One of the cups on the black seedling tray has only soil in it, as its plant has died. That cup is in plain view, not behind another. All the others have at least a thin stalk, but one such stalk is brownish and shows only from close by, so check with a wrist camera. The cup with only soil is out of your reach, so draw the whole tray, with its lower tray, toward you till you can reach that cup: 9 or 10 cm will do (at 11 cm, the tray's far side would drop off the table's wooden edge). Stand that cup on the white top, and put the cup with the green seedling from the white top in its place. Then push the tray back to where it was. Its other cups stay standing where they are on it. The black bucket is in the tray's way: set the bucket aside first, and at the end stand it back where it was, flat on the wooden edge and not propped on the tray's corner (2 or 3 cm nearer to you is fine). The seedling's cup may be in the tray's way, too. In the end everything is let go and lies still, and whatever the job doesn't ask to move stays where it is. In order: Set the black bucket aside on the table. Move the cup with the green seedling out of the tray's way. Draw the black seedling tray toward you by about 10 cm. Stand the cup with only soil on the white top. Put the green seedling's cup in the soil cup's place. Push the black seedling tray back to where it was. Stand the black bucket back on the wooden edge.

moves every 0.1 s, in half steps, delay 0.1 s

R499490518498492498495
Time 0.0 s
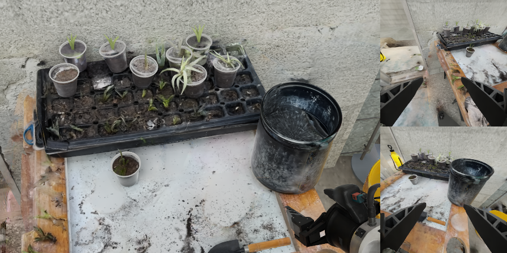C551 R554686354465556575590499543083e562678236 L406689324508559580600500490083e439675207

R496478534494486496495
R494462560492476493487
R493452574492470493489
R497446584493468491484
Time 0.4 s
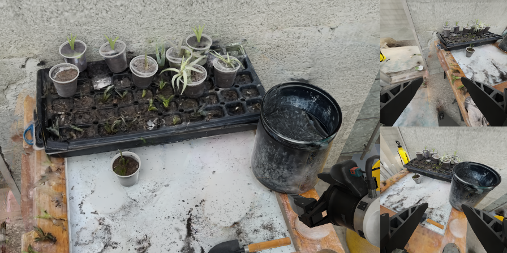C551 R553681362457560567584499554071e574676249 L406689324508559580600500490083e439675207

R495448584491466491489
R497448582489468491485
R497450580491470491490
R498460564492476493490
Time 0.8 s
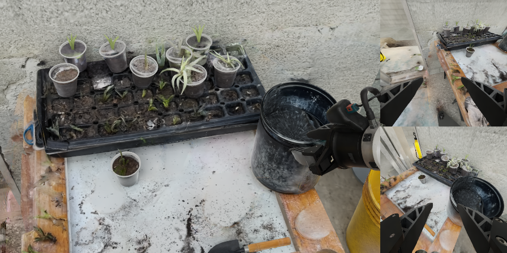C551 R551671377447568551569499573052e592664275 L406689324508559580600500490083e439675207

R499470548494482496495e530430566
R498484524498492498500e520458531
R505498510
hold
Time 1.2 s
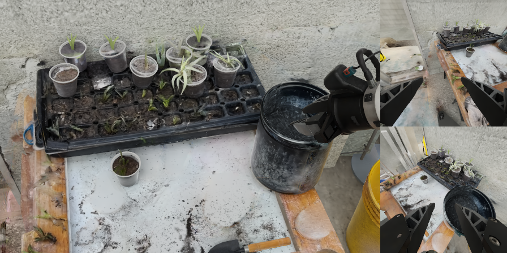C551 R551665385444570543561500579045e597653288 L406689324508559580600500490083e439675207

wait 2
R496512502
R492522505
R490530507
R492522505e504494498
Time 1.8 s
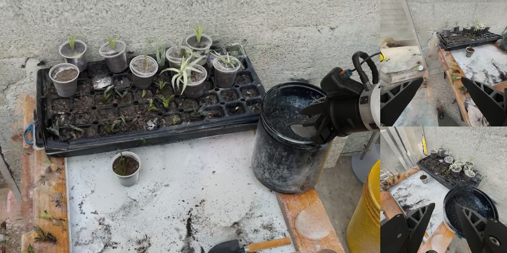C551 R550668386444570544561500579045e596653288 L406689324508559580600500490083e439675207

R492522503498500500495e508492499
R496526506498500498495
R491530507
R490528507
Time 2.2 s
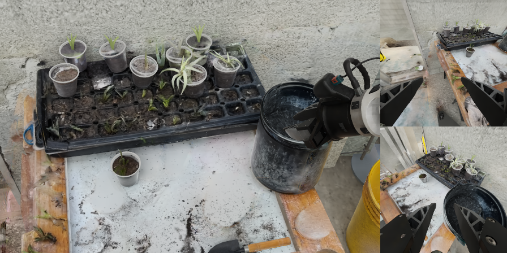C551 R549673387444571543561500579040e596654288 L406689324508559580600500490083e439675207

R494516504
R494518504
R493524508
R490530507
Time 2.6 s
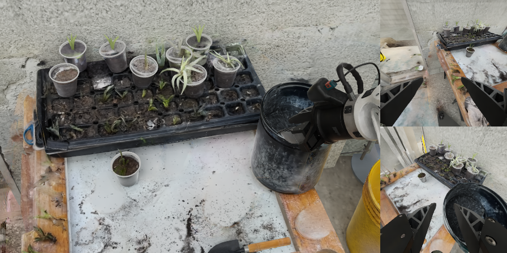C551 R547677388444571543561500579040e594655288 L406689324508559580600500490083e439675207

R490528507
R494516504
R494516506500500500494
R493522508502500498494
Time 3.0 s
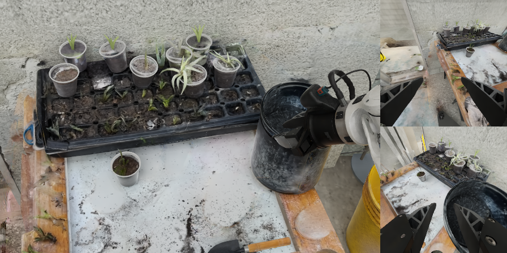C551 R545682390444571543561500579039e592657288 L406689324508559580600500490083e439675207

R490528507
R490528507
R494518504
R494516506
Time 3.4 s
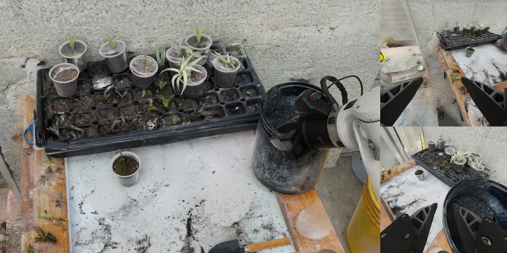C551 R544686391444571543561499579035e590659288 L406689324508559580600500490083e439675207

R493520508
R490524505
R494516506
R496508504500500500466
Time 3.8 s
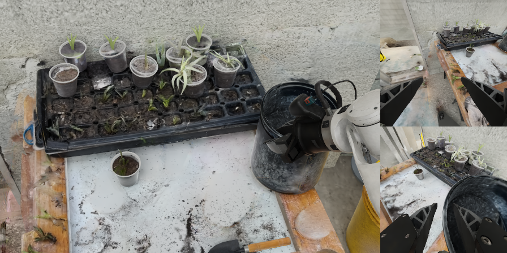C551 R542690392444571543561499579035e589660289 L406689324508559580600500490083e439675207

R500500502500500500466
R500498500500500500480
R500500500500500500491
R500500500500500500491
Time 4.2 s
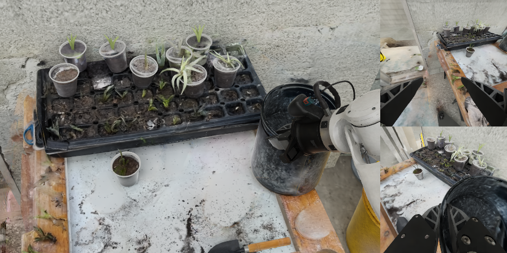C551 R542691392444571544561499579010e589660289 L406689324508559580600500490083e439675207

R500500500500500500491
R501482490
R503464480
R506456470
R510462467
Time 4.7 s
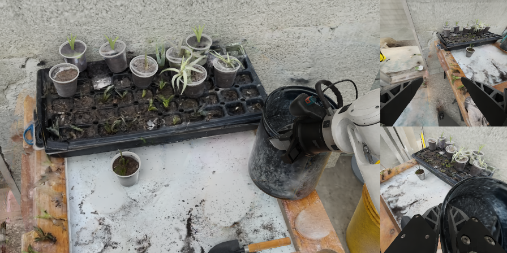C551 R542687389444571543561500579009e590660288 L406689324508559580600500490083e439675207

R505478478
R504488494
R502494500
R502494502
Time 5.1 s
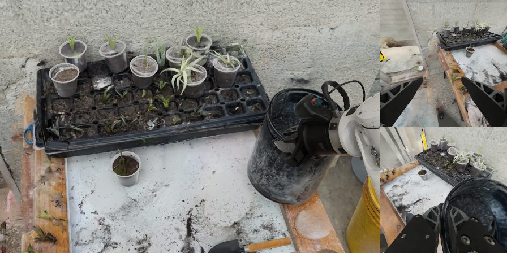C551 R543684386444571543561500579009e592659285 L406689324508559580600500490083e439675207

R500494502
R500494502
R500494502
R502494502
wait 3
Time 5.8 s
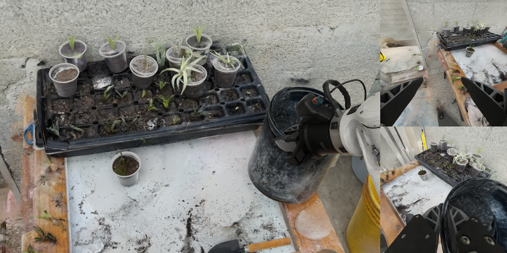C551 R543683386444571543561499579009e593659284 L406689324508559580600500490083e439675207

hold
R503502488
R506502476
R508506470
R510508471
R507506482
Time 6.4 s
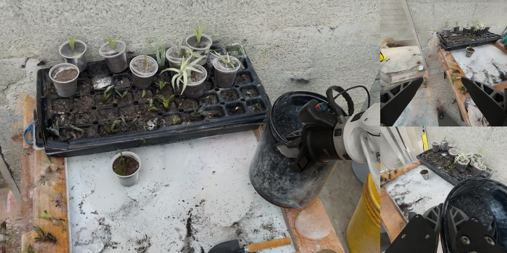C551 R544683382444570543561499580009e594660281 L406689324508559580600500490083e439675207

R507506482
R508504476
R510506471
R510506471
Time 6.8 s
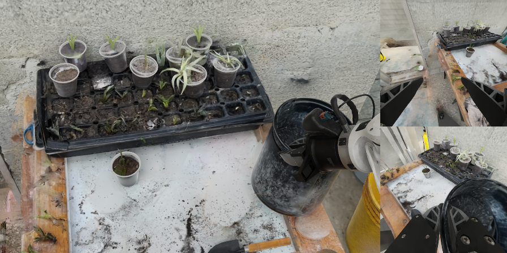C551 R545684377444570543561499580009e595660276 L406689324508559580600500490083e439675207

R510508471
R510508469
R510506469
R505504478
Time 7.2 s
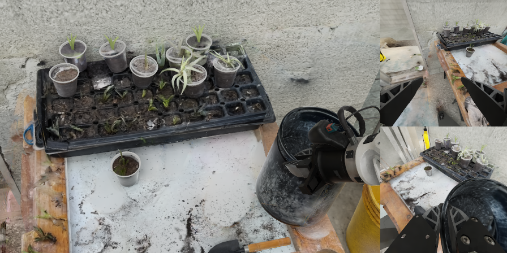C551 R547684372444571544561499579009e596661271 L406689324508559580600500490083e439675207

R503514484
R503524484
R503530482
R503522488
